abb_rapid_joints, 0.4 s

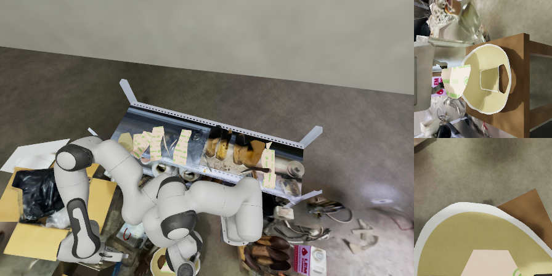R joints -90 -51 -150 -136 -107 161 19, -295 39 273, -10 2 -100, -89 45 10, 54. L joints 50 59 60 -148 -32 126 17, -245 371 386, -5 -77 -64, 3 64 -77, 59. Camera -127 -27 1527, 46 3 -89, 9 -100 2
T_ROB_R: MoveAbsJ [-90.3,-51.0,-149.5,-136.2,-107.3,160.5,19.0], vmax, fine, tool0;
T_ROB_R: g_MoveTo 54.3;
T_ROB_L: MoveAbsJ [50.4,59.1,60.0,-148.1,-31.8,125.6,17.0], vmax, fine, tool0;
T_ROB_L: g_MoveTo 59.2;

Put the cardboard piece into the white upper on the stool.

T_ROB_R: MoveAbsJ [-90.2,-51.2,-149.8,-133.7,-107.1,159.8,18.2], vmax, fine, tool0;
T_ROB_R: g_MoveTo 52.1;
T_ROB_L: g_MoveTo 60.3;
